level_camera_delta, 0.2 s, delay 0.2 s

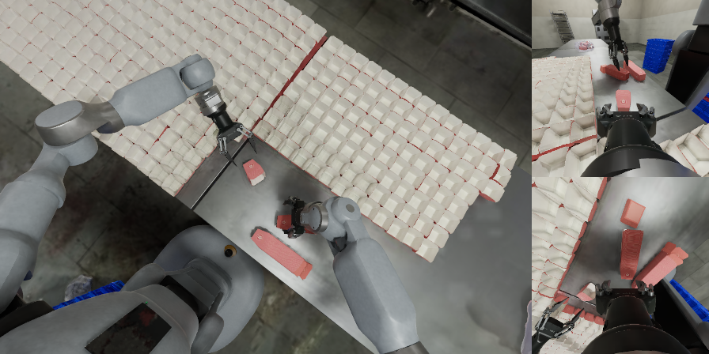R 55 893 10, -34 94 1, -4 0 -100, 75. L -68 912 202, 46 55 -70, -84 0 -55, 77. Camera 975, 0 99 15, 100 0 0

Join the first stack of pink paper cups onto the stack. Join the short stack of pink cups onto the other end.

R518496494500502500501 L500500500500500500499
